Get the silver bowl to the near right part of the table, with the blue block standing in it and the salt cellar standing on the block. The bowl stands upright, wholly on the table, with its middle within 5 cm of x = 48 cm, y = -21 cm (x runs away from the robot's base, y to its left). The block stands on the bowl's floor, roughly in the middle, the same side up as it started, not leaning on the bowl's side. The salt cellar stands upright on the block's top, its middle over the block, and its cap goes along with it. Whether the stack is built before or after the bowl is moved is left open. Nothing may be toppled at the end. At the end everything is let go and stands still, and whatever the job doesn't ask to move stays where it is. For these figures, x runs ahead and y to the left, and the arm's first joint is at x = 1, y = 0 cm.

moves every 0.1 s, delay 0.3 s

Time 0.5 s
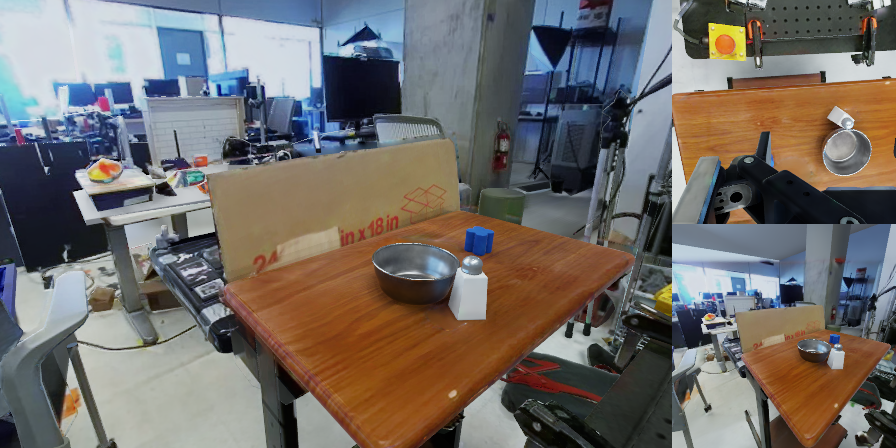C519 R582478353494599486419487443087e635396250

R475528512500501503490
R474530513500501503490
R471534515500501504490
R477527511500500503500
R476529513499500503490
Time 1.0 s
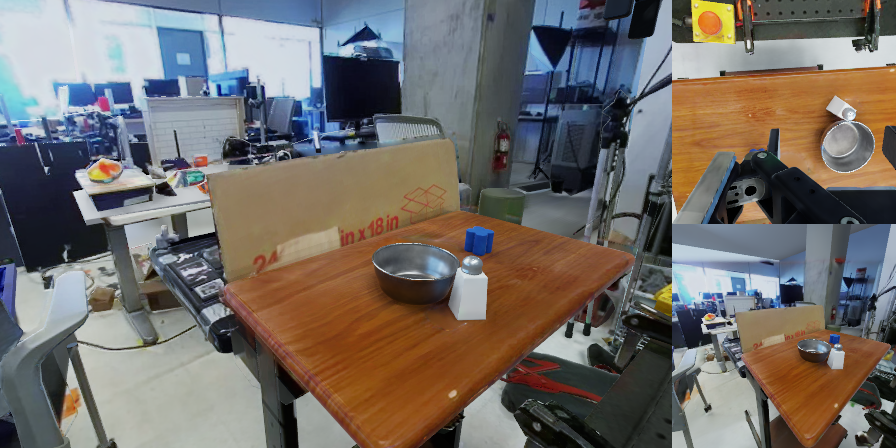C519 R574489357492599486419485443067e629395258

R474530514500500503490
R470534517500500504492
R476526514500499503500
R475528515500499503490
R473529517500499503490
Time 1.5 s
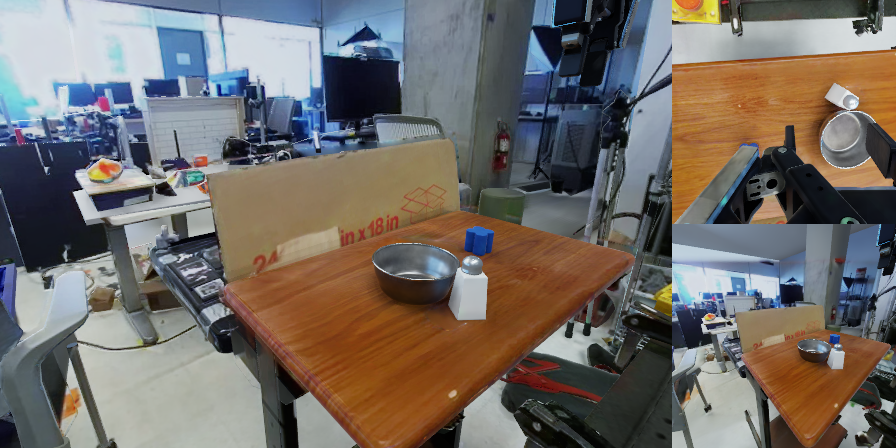C519 R567501361489599486419484444055e623395266

R469531520500499504490
R474524517500499503500
R473527519500499503491
R471529520500499503491
R468533521500499504490
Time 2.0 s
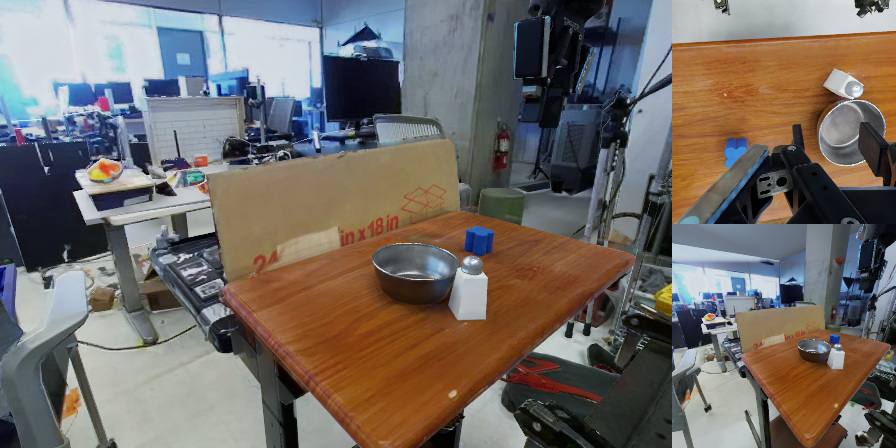C519 R559513365488598486419482444045e616396275

R474526518500499503500
R474529518500499503500
R473531518500499503500
R470536519500499504500
R475528516500499503500
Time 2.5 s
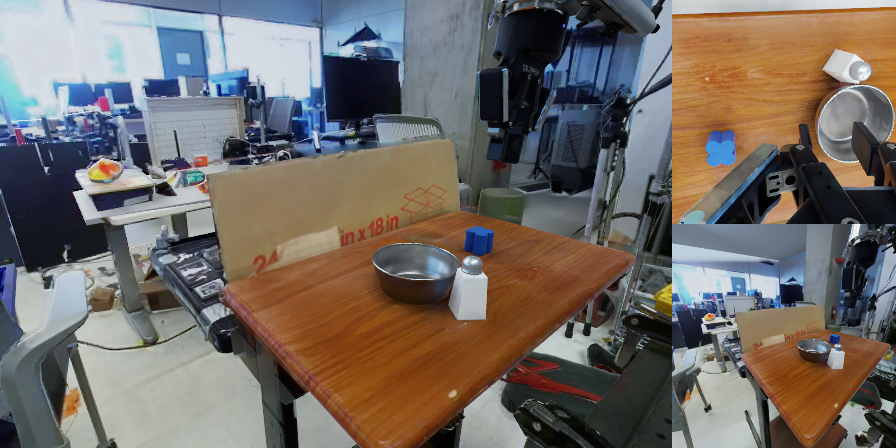C519 R552524369486598486420481444036e608399284

R477530514
R478529513500500503500
R478527512501500504500
R480525511501500503500
R484519510
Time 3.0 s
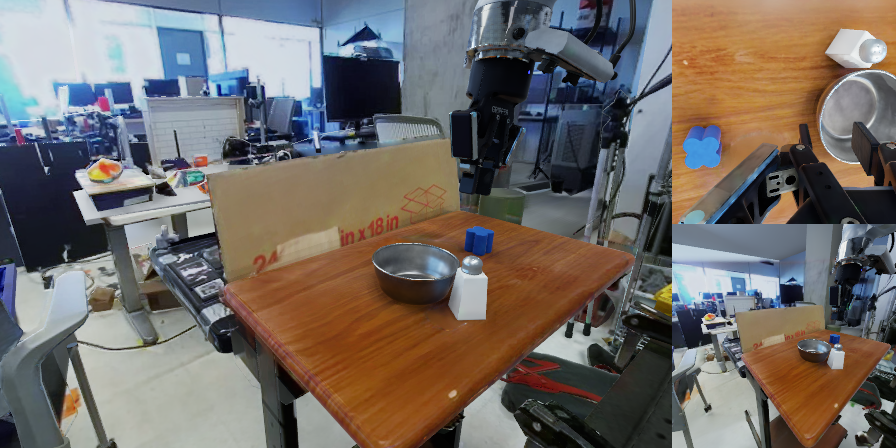C519 R546535373485598485420479444036e601404292

R486516509
R487512508500499503500
R488511507500499503500
R489510506501499503500
R490509506501500503500
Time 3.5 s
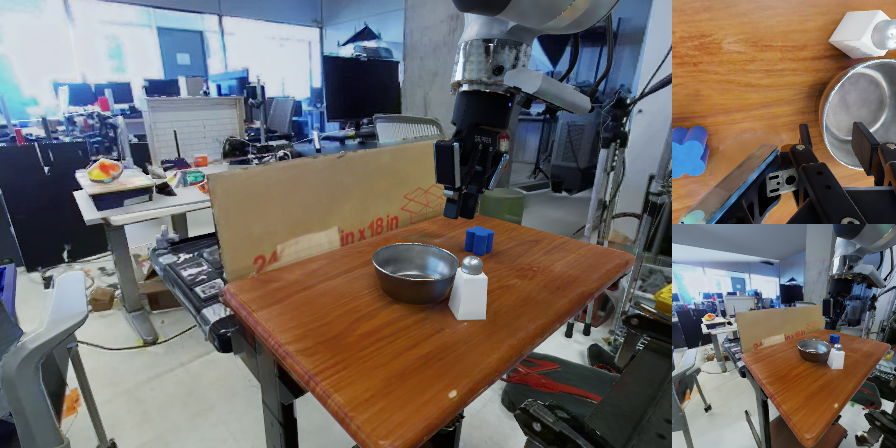C519 R542543374484598485420479444036e596408296

R490509505501500503500
R490509505501500503500
R491507505
R492504506
R493501506
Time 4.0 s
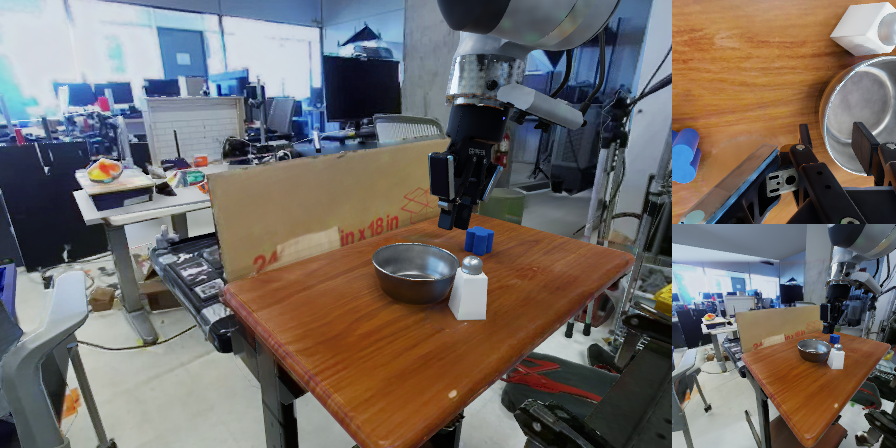C519 R541547374483598485421478444036e594409298

R493499506
R494499506
R494499506
R495500505
R497500504
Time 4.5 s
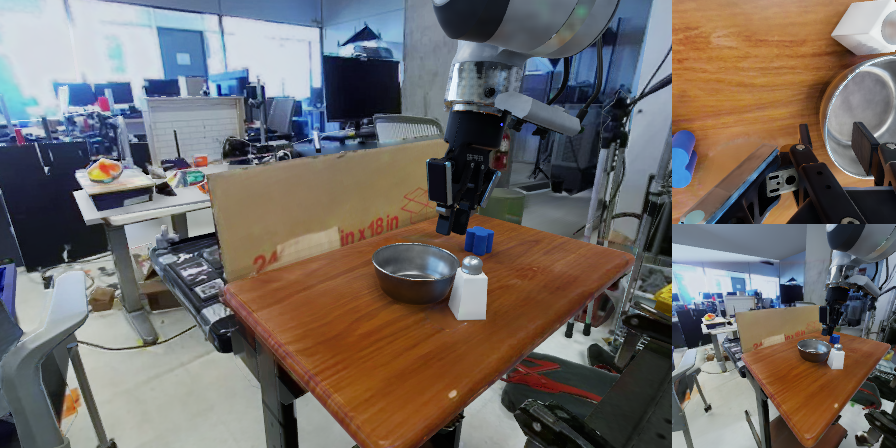C519 R540548374483597486421478443036e593410299

R498501502
hold
hold
hold
hold
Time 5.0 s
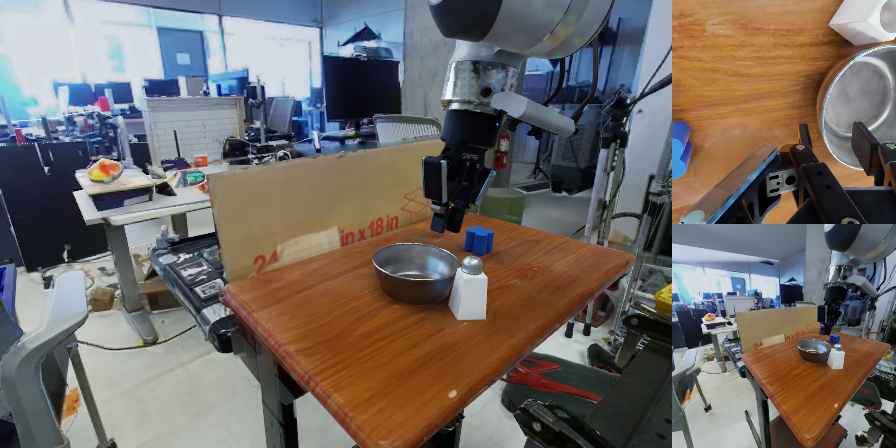C519 R539548375481597486421477443036e593411299

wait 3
R498509499
R495519498
R494526497
R494530497
R495527498
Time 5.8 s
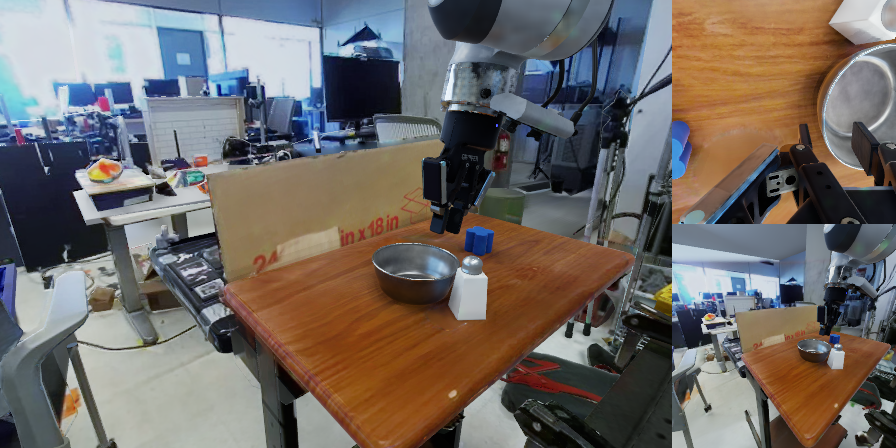C519 R538549375481597486421476443036e592412300

R496522500
R497515501
R497509502
R498504502500500500463
R498502501500500500463
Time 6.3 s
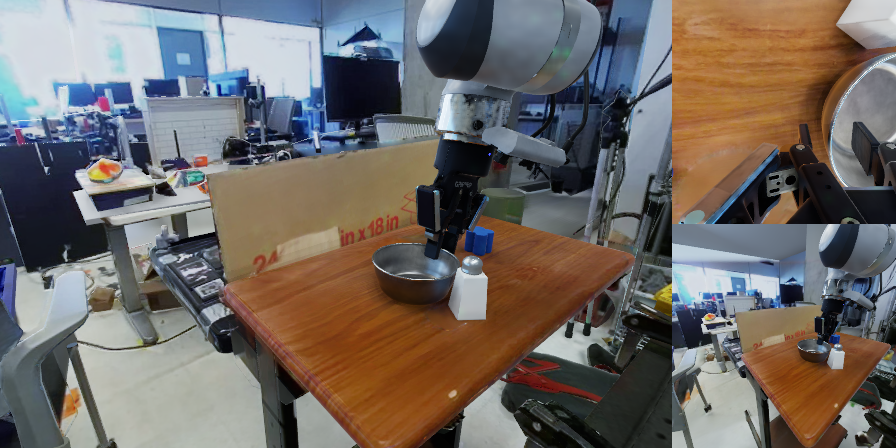C519 R537559373481597486421477443036e589415303

R499501501500500500466
R499501501500500500476
R499501500500500500486
R500501500500500500495
R500501500500500500495
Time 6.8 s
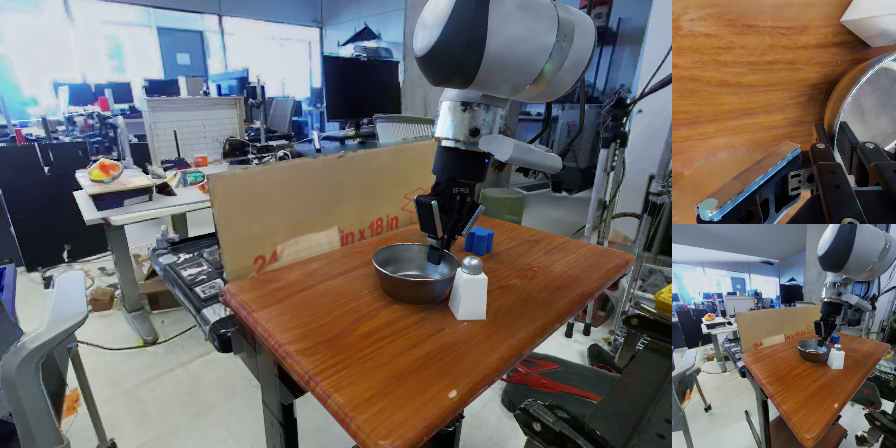C519 R536560374481597486421477443005e589416304

R500500500500500500495
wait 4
R501494498
R503488496
R504471497
R504454497
R510434498
R517421497
R529425499
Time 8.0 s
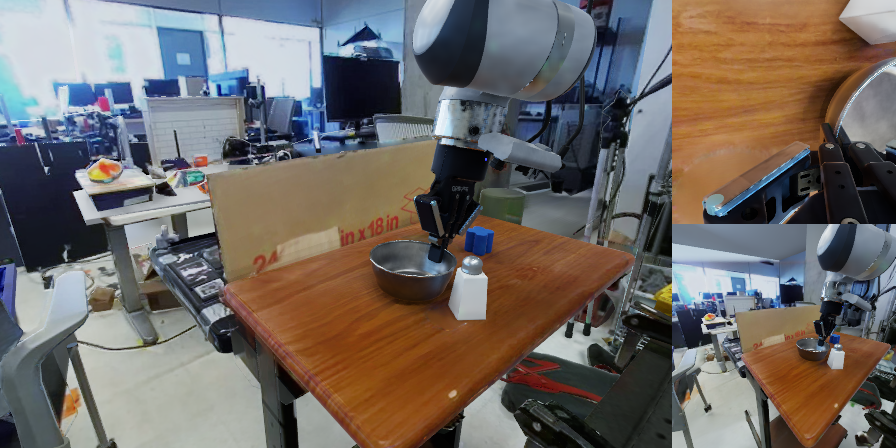C519 R536557374480597487421476443004e590414302

R537434499499502497495
R547455500498502497495
R554473501498502496495
R545487497498501496495
R545499498498500497495
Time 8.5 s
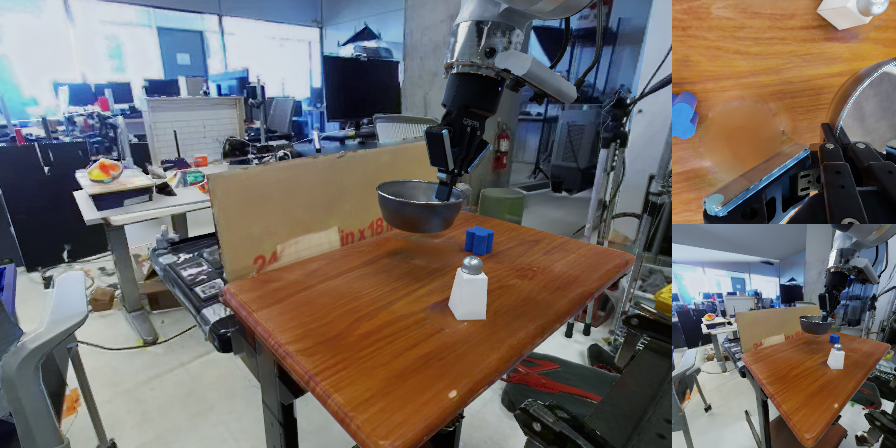C519 R541533379478597488422475443004e598407296

R545505499499499497495
R549509502499499497495
R552511505
R553513507
R551515509
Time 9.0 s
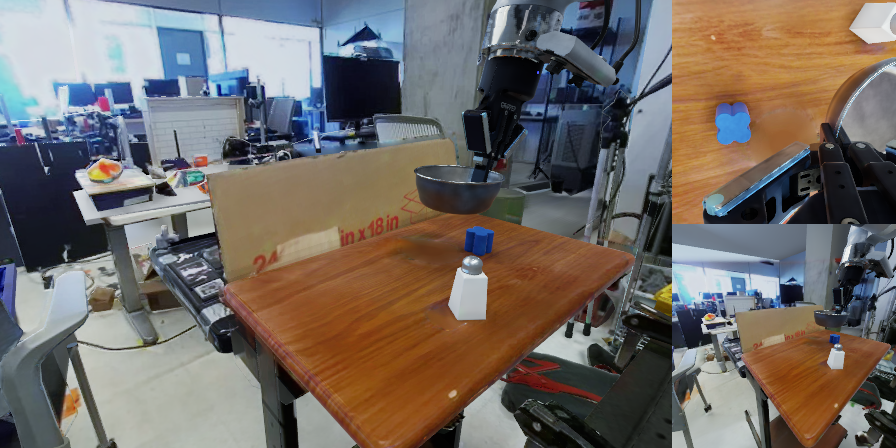C519 R555533383479597487421475444004e603405295

R536511504
R535512505
R535512507
R540514510
R532510508
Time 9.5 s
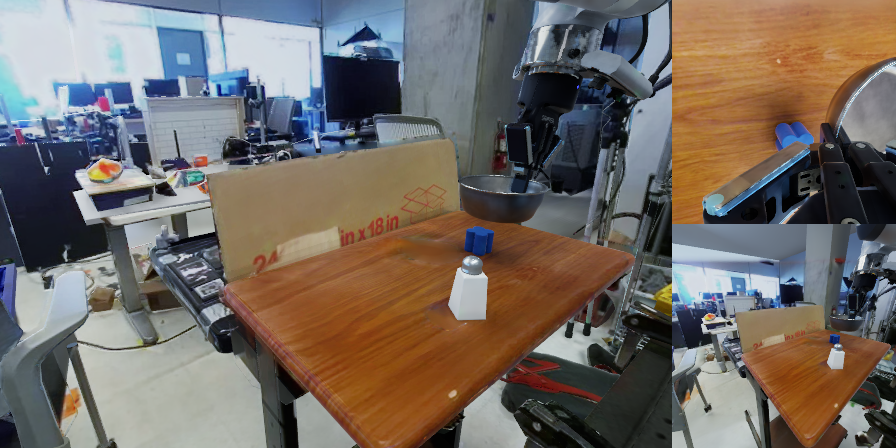C519 R572538387480597486420476444004e606406298

R533512510
R534512512500501500495
R538514515
R530511512
R530513512
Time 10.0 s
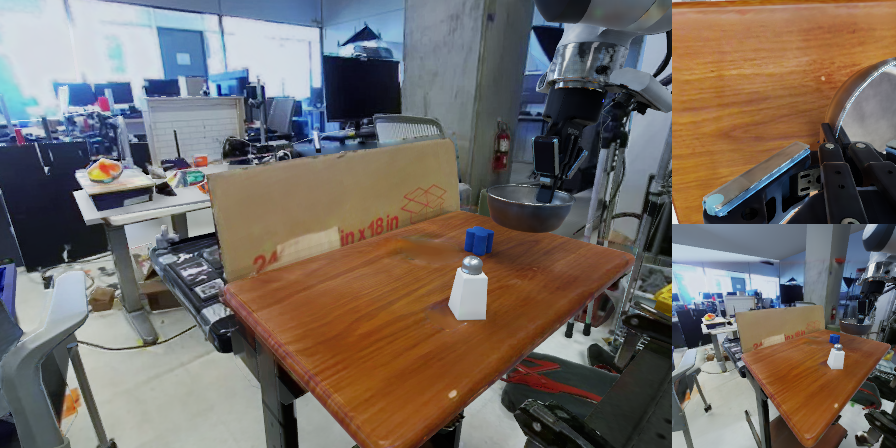C519 R584543390481597486421476444004e607407302

R526513512
R525513512
R524512511
R519509509
R515508508
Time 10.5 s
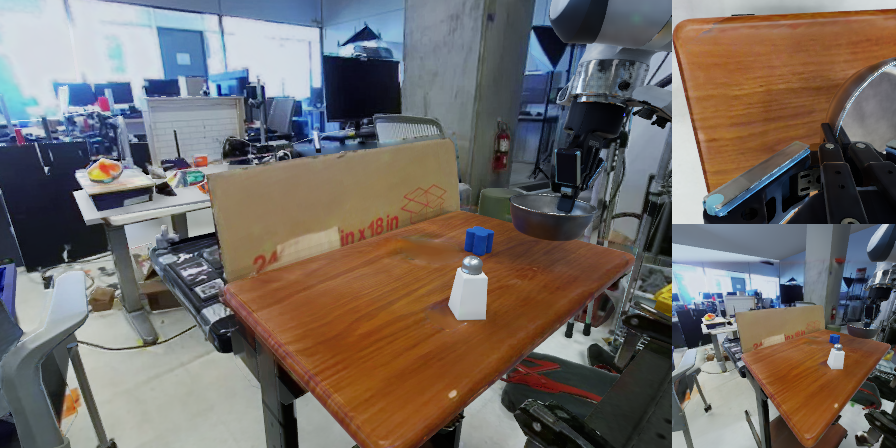C519 R595548394480597486420476445004e609410306

R511507506
R510506505
R509506505
R509505505
R508505504
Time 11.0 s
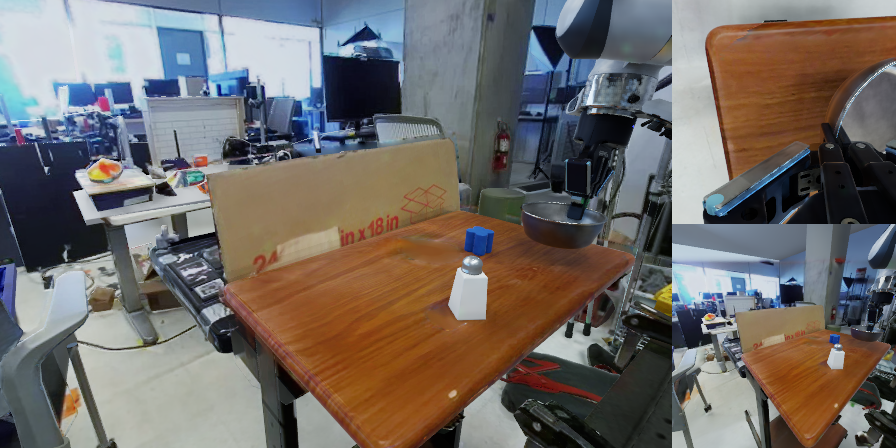C519 R601552397480597486420476445004e609413310

R507506504
R505505503
R504503502
R503501502
R502499502
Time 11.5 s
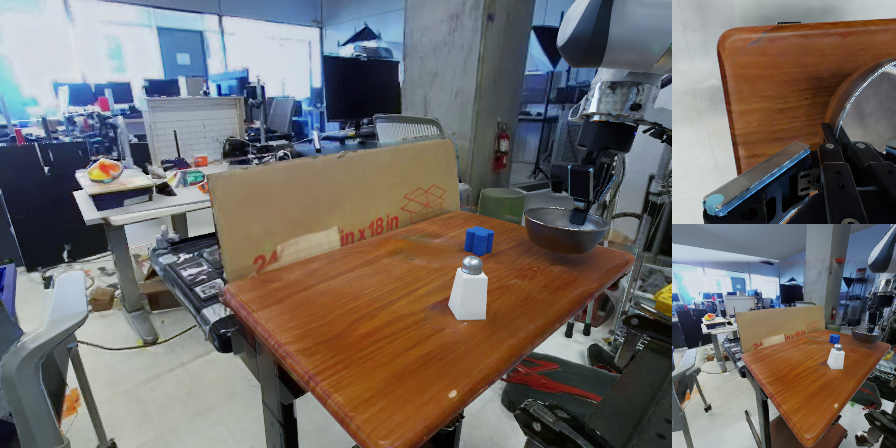C519 R603554397480597486420476445004e609414312

R502497502
R502497501
R502498501
R502498500
R501498499
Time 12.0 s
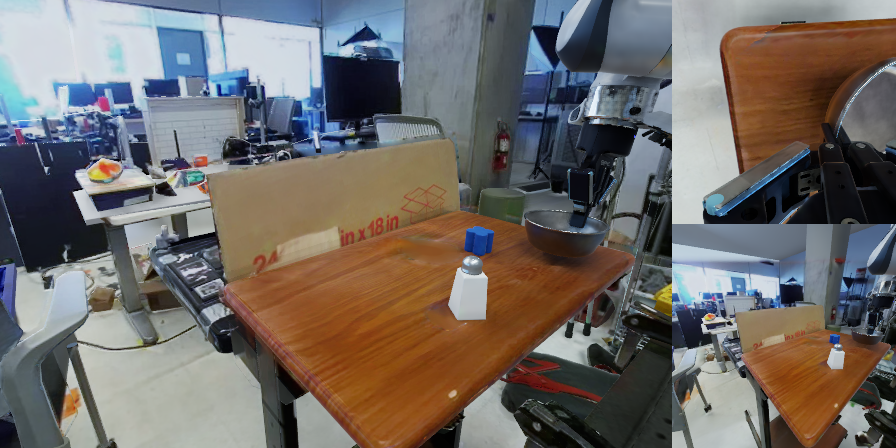C519 R603555398480597486420476445004e609415313

R501498499
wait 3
R499499499
R499499499
R499499499
R499499499
R499503500
R500508502
R500512502
R500516502
R500517503
R500518503
R499515504
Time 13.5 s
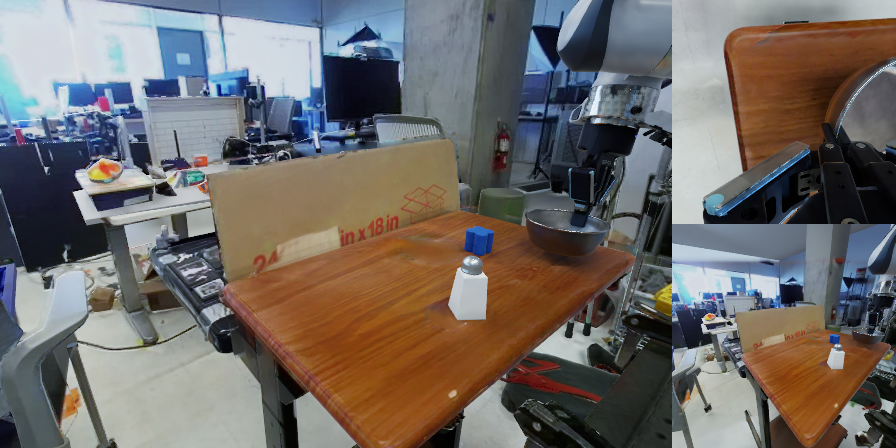C519 R604556398480597486420476445004e609415313

R498513505
R498510505
R498508505
R498508505500501500526
R498508505500501500526
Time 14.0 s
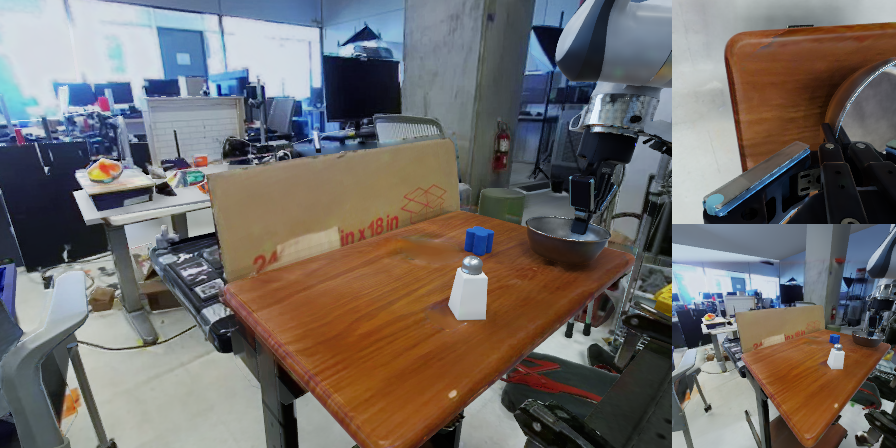C519 R604558398481597486420476445004e609416314

R499507504500501500525
R500506503500501500515
R501504502500501500506
hold
hold
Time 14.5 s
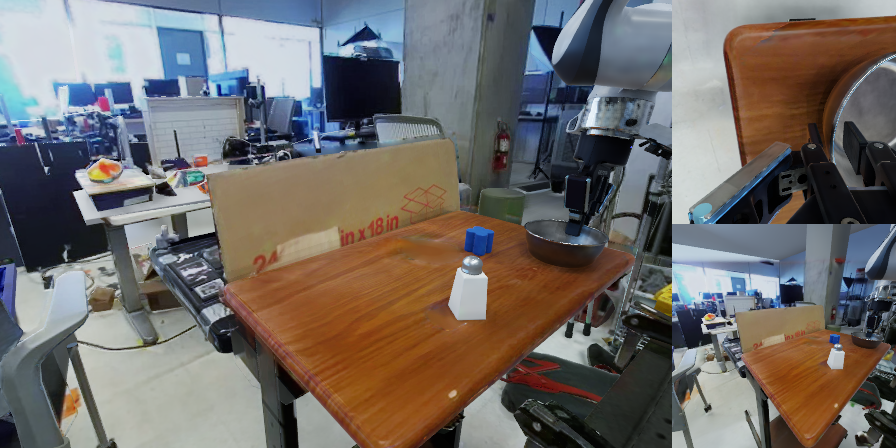C519 R603560399481597486420476445030e608417315

hold
R499498499
R499498498
R499498498
R500498498
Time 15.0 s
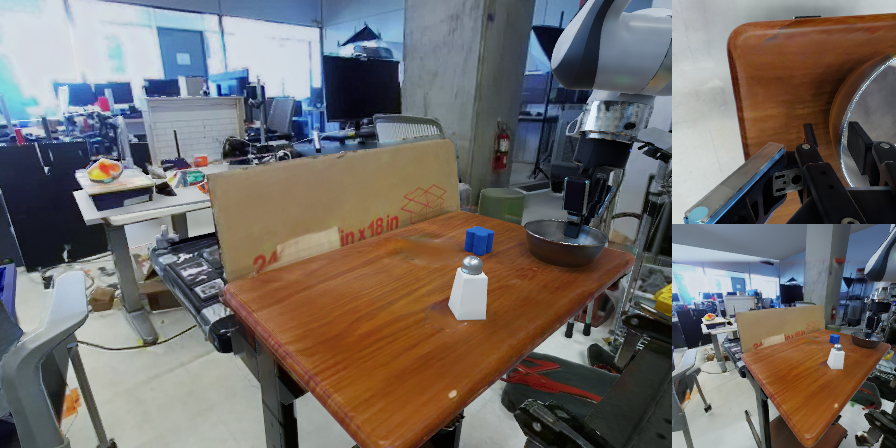C519 R604561399481597486420476445030e608418316

R502490497
R504482496
R503474497
R503467496500500498500
R493467494500500497505
R483469491501500495505
R470476488501500493516
R461483485501500492512
R457489485502500491510
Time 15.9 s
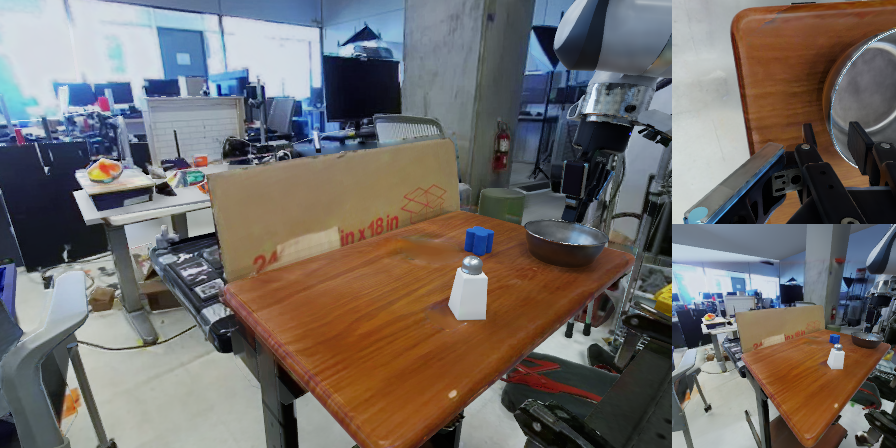C519 R602552403480598490419478445035e608415312

R471493487502500492500
R473496489503500492512
R474497490503501492512
R469497491504501491510
R476498491503500492500
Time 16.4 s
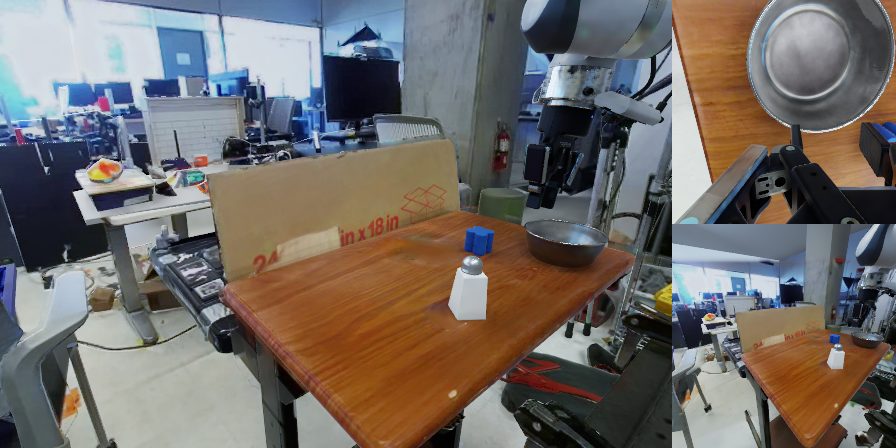C519 R585548401486599492418484445048e603413308

R475499492503500492500
R478501494503500492500
R480502496503501492500
R481503498503500493500
R487504500502500494500
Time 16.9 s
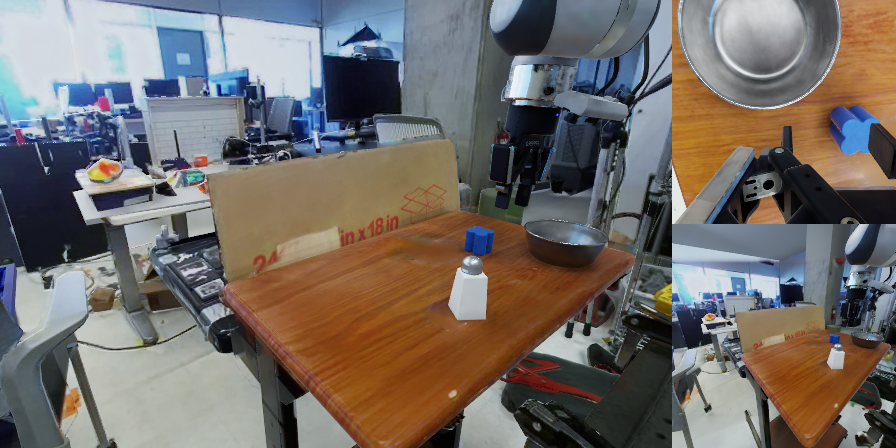C519 R572547399492600496417491446059e598413306

R490505502502500494500
R494506504502500494500
R495506504502500494500
R495506504502500494500
R495506504502500494500
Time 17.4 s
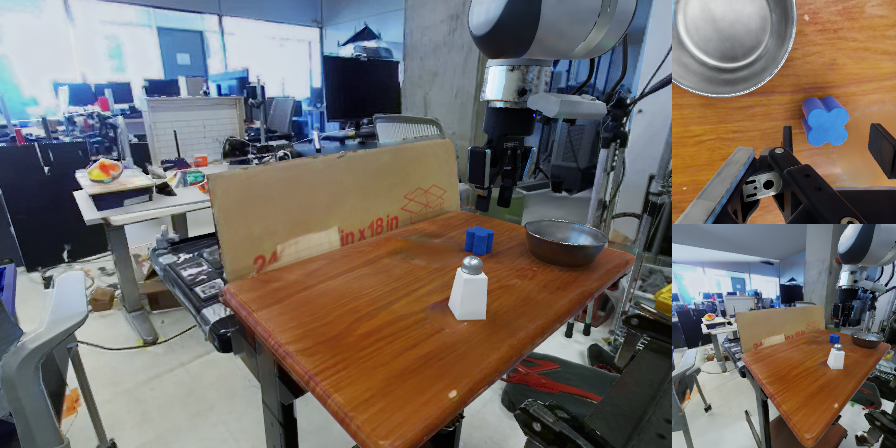C519 R565548397495600498416494446059e595413304

R496507504502499495500
R497509504502499495500
R500508504502499495500
R502506504502499495500
R503504504502499495500
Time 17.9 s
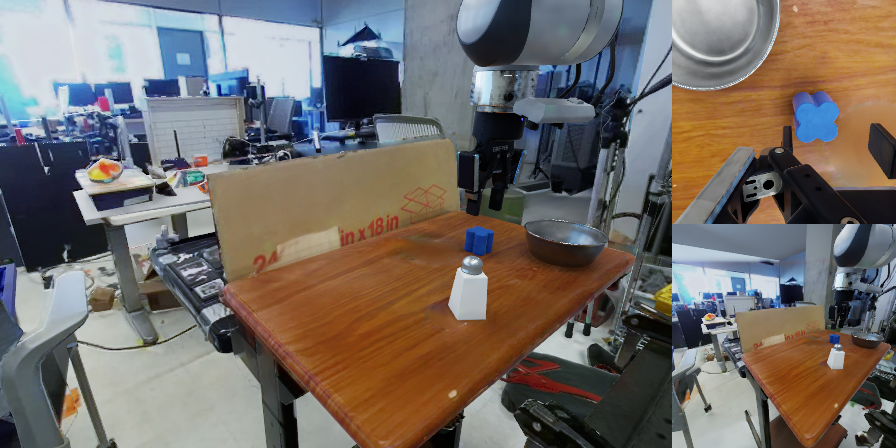C519 R561549397496600499416496446059e593414305

R504502504502500496500
R504501504501500496500
R504501504501499496500
R503501503501499497500
R501502501
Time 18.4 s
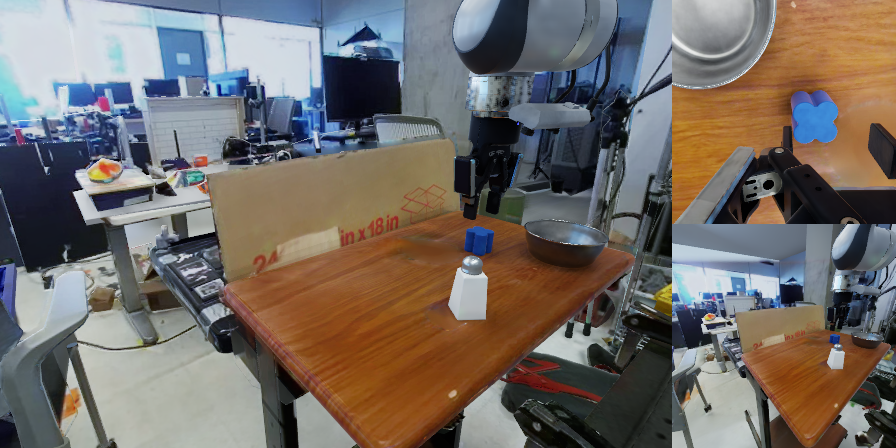C519 R561550397498600499415498447059e591415305

hold
hold
hold
hold
hold
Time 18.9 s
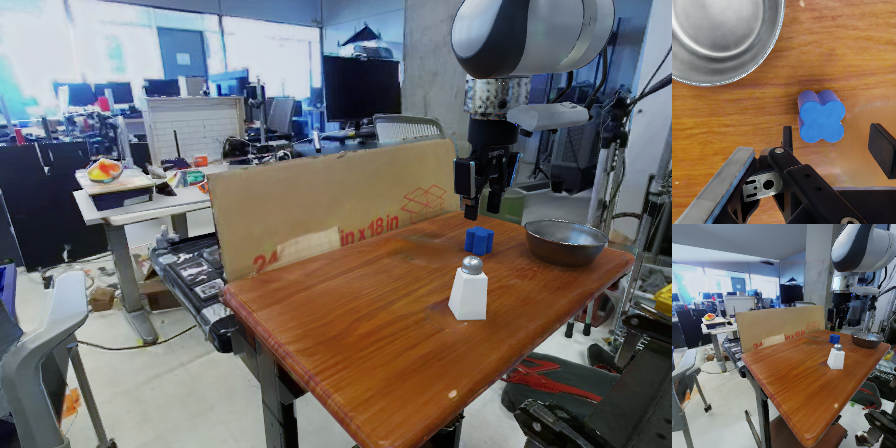C519 R562551398501600500416501446059e590416306

R499509502
R499520504
R498527504500499500500
R498531504
R497528503
R496524502
R496516502
R496511502499500503500
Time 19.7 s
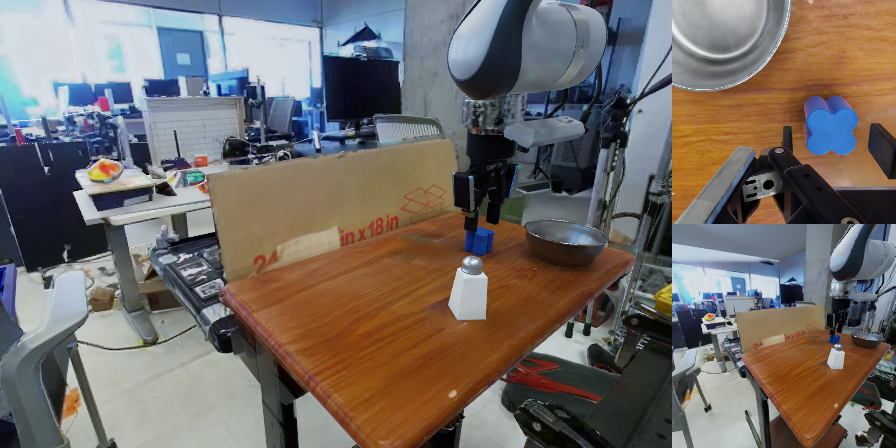C519 R562558399503600501416503445059e588420308

R496506502499500504460
R495503502499500504460
R495502501499500504460
R496502500499500504460
R496502499499500504461
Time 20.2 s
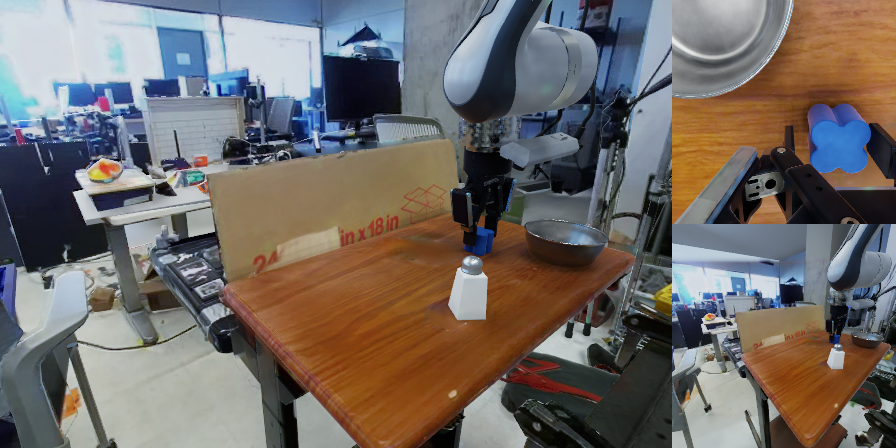C519 R562562399504600501417504445047e586422310

R496502499499500504461
R497502499499500503461
R498502499
R498502498
R498502498
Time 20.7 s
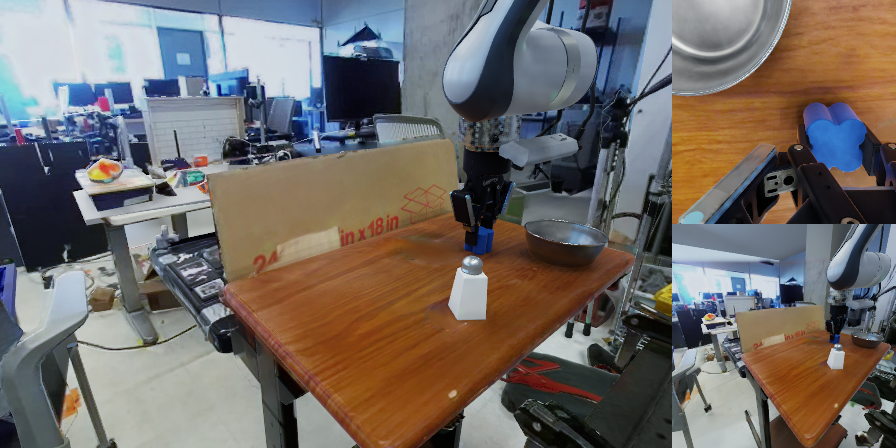C519 R562562400502600500416502446038e587423311

R498502498
R500495495
R501489492
R504472491500506500490
R508456491500511500490
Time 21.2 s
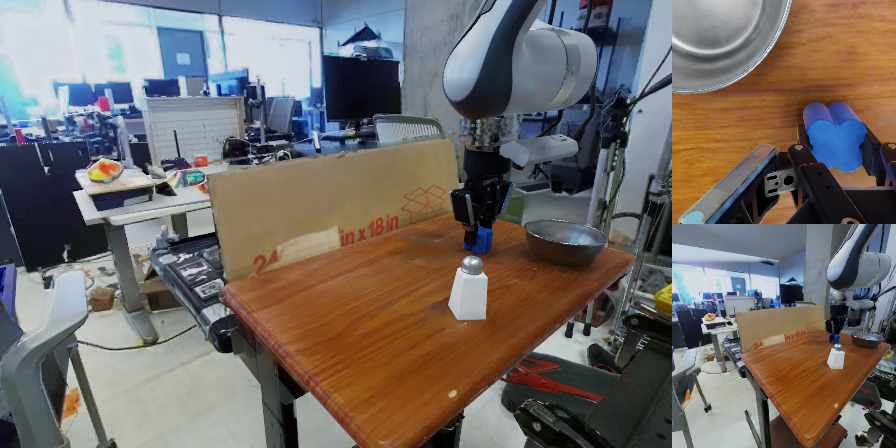C519 R562562400501600500416501445038e587422310

R520446488500517500490
R531443483499520499490
R543454478499522499490
R551466474498522498490
R553477472498521498490
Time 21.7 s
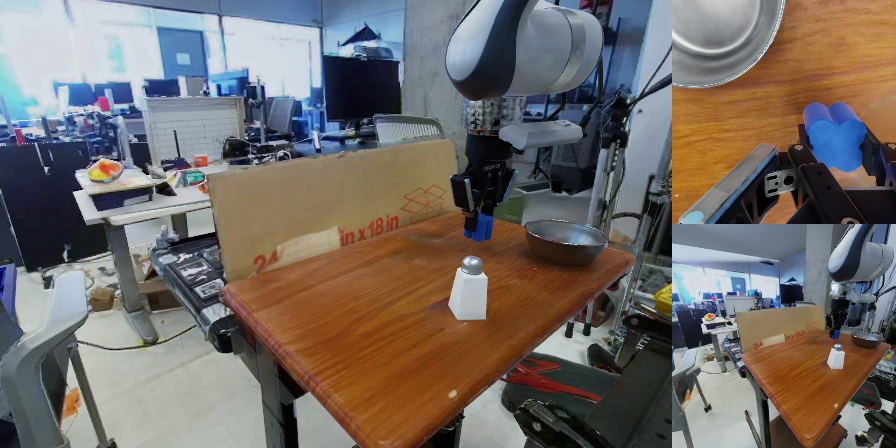C519 R563553401499600501411500455038e590418308

R552486472498520498490
R546491474498518498490
R539493477499516498490
R532493481500513499490
R524493485500510499490
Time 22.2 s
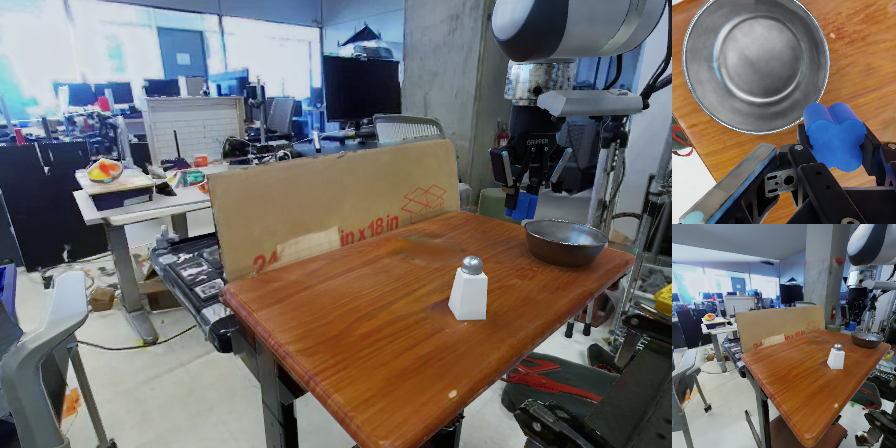C519 R580546396499600500403499477038e596411302

R520495487501509499490
R517496488501509499490
R516497489501508499490
R515498490500507499490
R514497491500507500490
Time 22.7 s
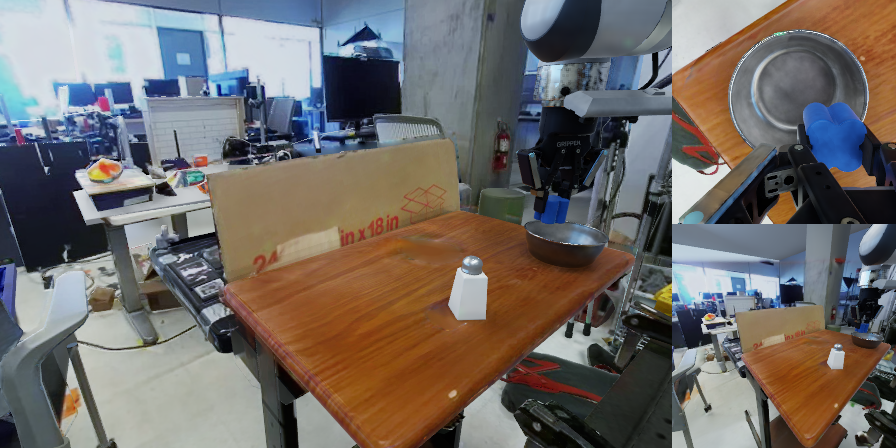C519 R588547393500600500401500488038e599409301

R512499492500507500490
R510501492501507500490
R508500493501506500490
R506499493501505500490
R505498494500505500490
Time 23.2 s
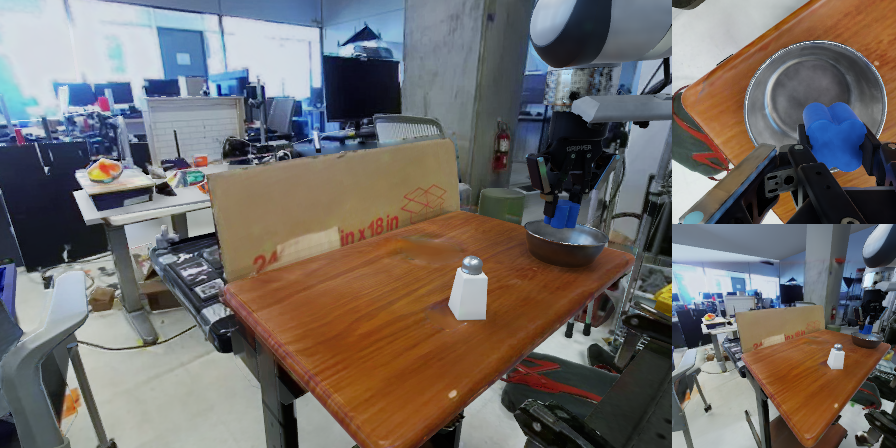C519 R592549392500600499400500493038e599409301

R504497495500504499490
R504497496500504499490
R504497496500503499490
R504497496
R503496496
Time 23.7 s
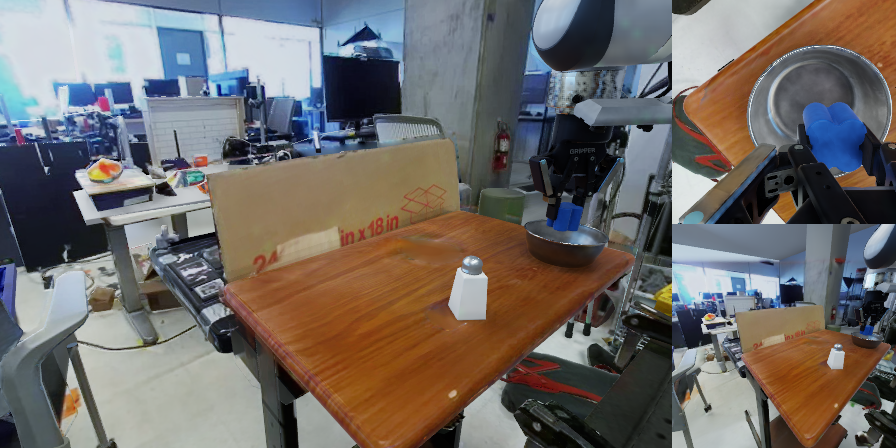C519 R592549391500600500400500495038e600409301

R502496497
R500496497
R499496498
R500497498
hold
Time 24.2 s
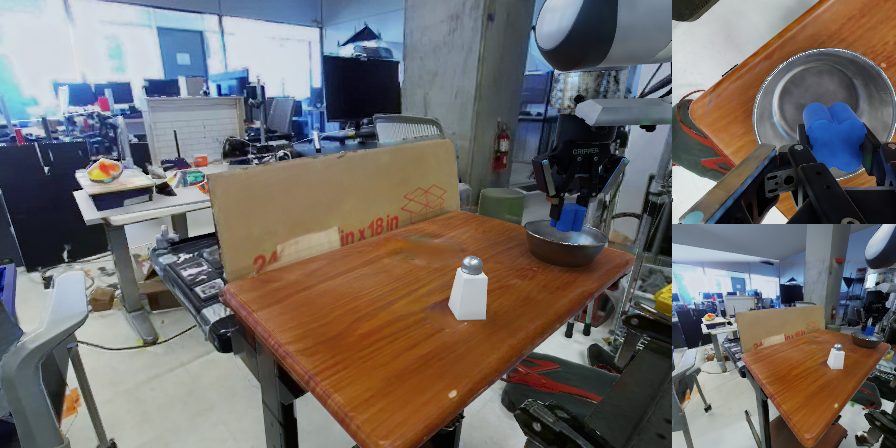C519 R593549391501600500400501498038e600409300

hold
hold
hold
hold
hold
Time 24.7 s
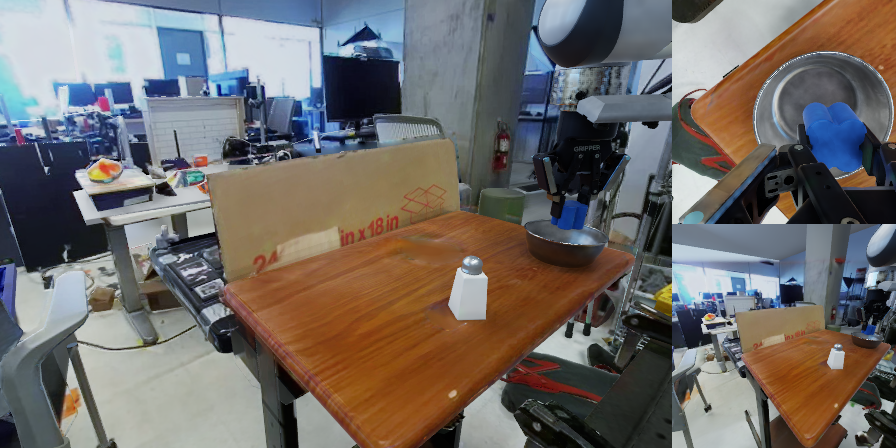C519 R593548390501600500400501497038e600408300

R500509504
R500518508
R500525509
R499532510
R498533511
R497532512
R497528512
R497524513
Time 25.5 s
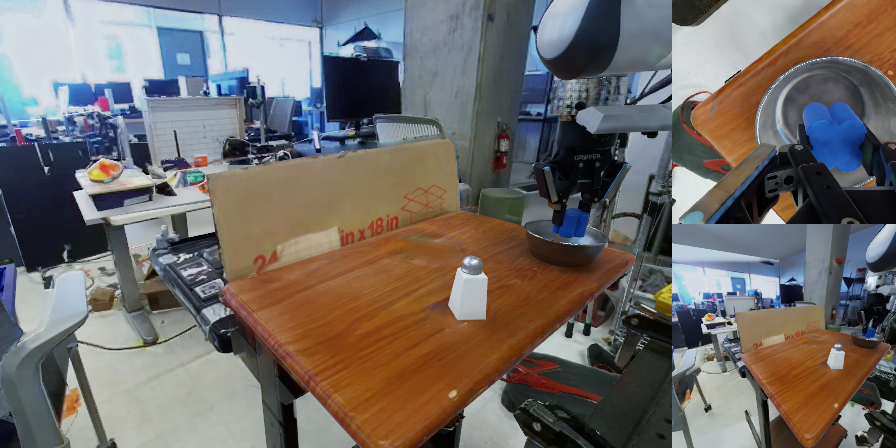C519 R594553389502600499400502497038e598410302

R497519512
R496515512
R496512512
R496509511501500503490
R496508511501500503516
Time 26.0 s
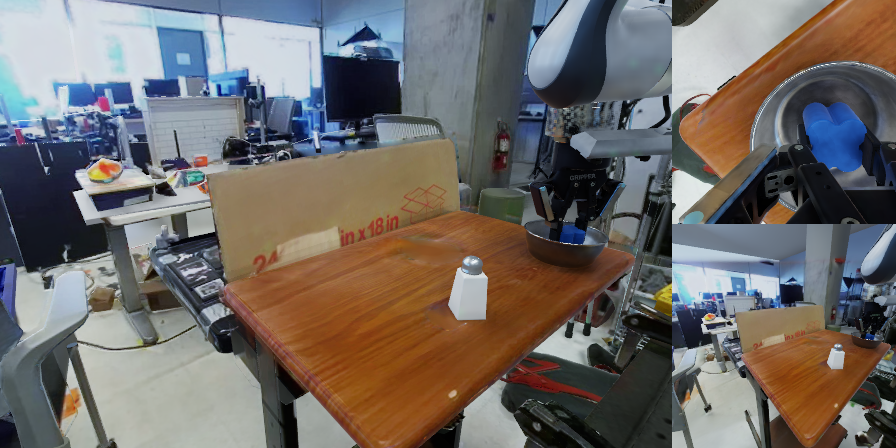C519 R594559390503600499400503498038e596413306

R497508510501499503516
R497508510501499503516
R498508509501499502511
R499506506
R499504504
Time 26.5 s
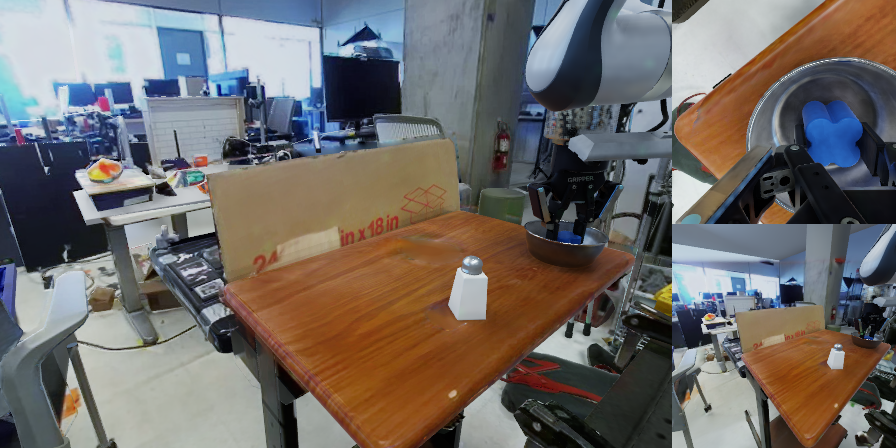C519 R594560391501600500400501498051e596414307

R499502501
hold
R500498499
R500498499
R500498499
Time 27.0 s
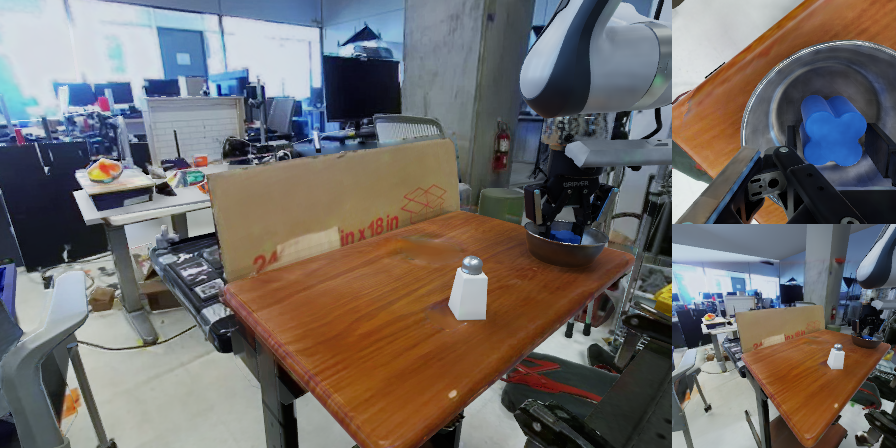C519 R593562393501600500400501497054e596416308

R500498499
R501490495
R502482492
R501470491
R500461488
R490460478
R480462468
R482474468497501498500
R478481463497501498500
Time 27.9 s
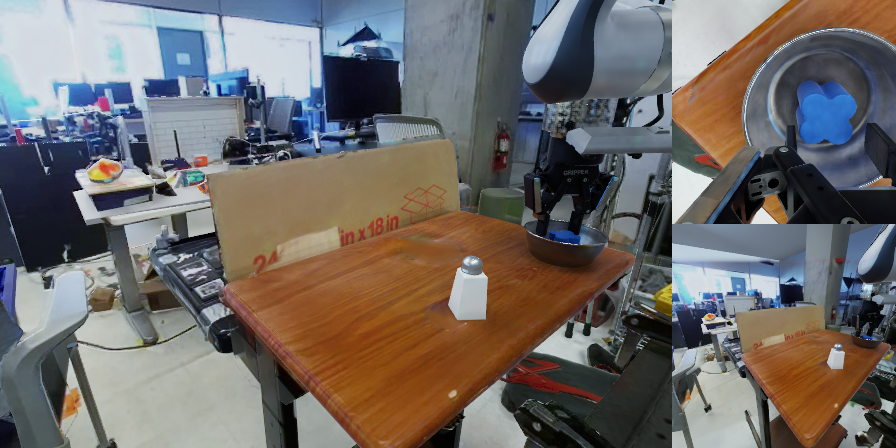C519 R592555394499600502400499496054e597413305

R476485461497502498500
R473486459498502497500
R481488466498502498500
R480488465498501498500
R479488464498501498500
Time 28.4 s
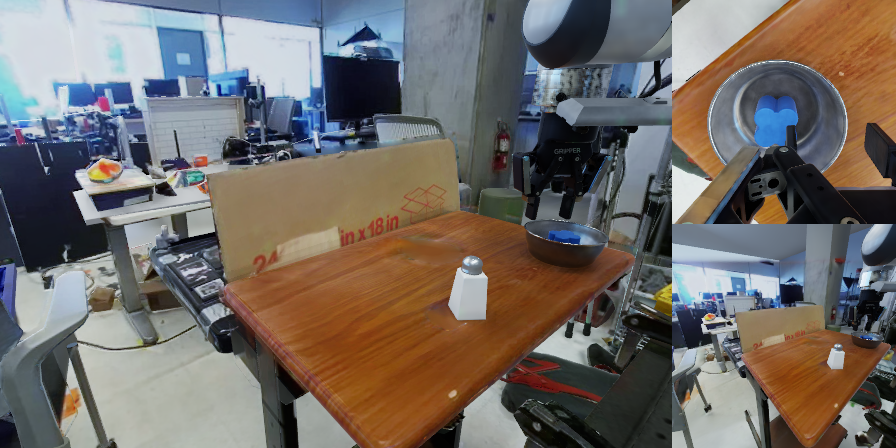C519 R581548386499600502400499496054e598407297

R475487461498501497500
R481489467498502498500
R479489465498502498505
R478489464498502498505
R473488461498501497500
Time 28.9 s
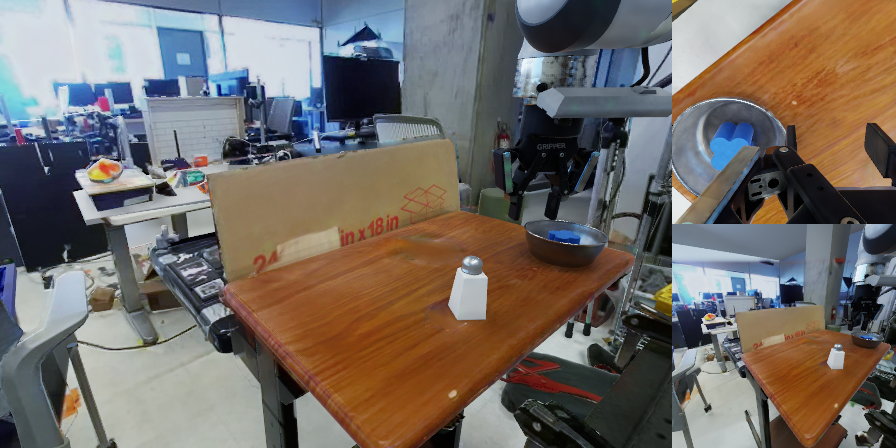C519 R570545378499600501400499496054e598405292

R480490467498501498500
R479490466
R479490465499501498500
R474489462499501497500
R481491467499501497500
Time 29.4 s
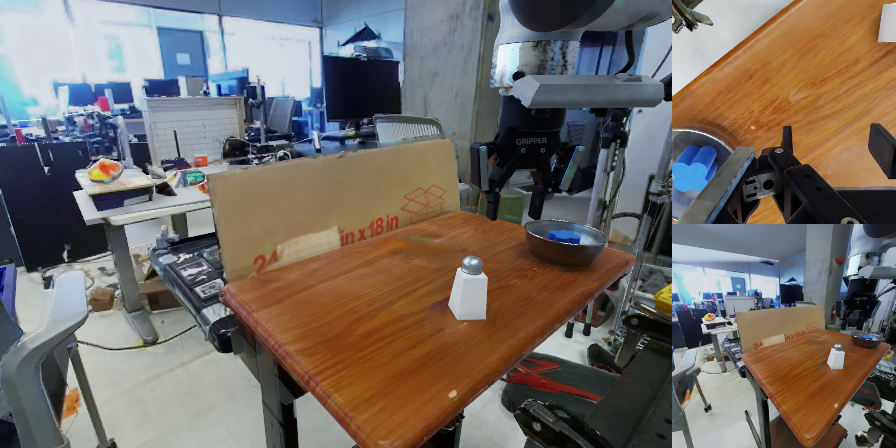C519 R559542369498600501400498496059e598403287

R482492468499502497500
R485494470499502497500
R486495471499502497500
R487495472499501497500
R492495477499501497500
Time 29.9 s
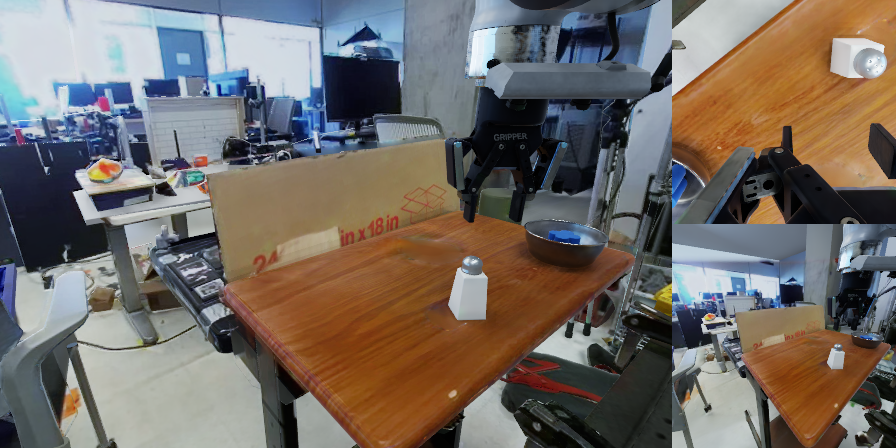C519 R548540361498600501400498496059e598402284

R496496480499501497500
R499497482499501497500
R500498484499501497500
R499498484499501497500
R499499484499501496500
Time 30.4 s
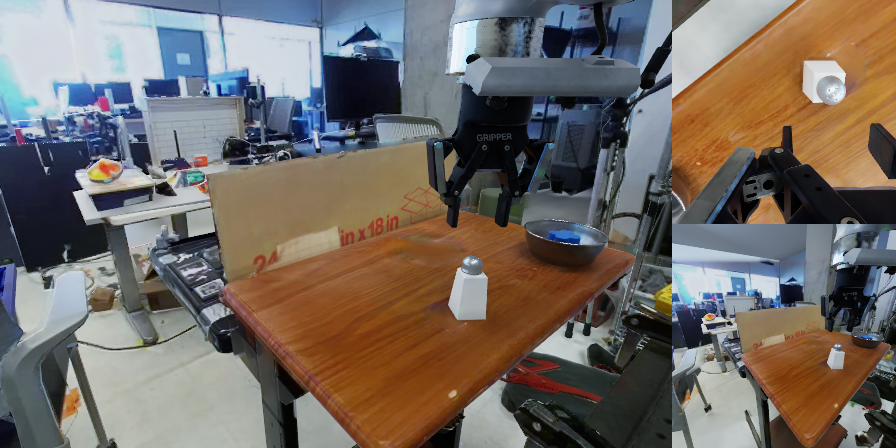C519 R542540356498600501400498496059e597402283

R500501485499502496500
R501503486499502496500
R503503489499501497500
R505503491499501497500
R506503492499501496500
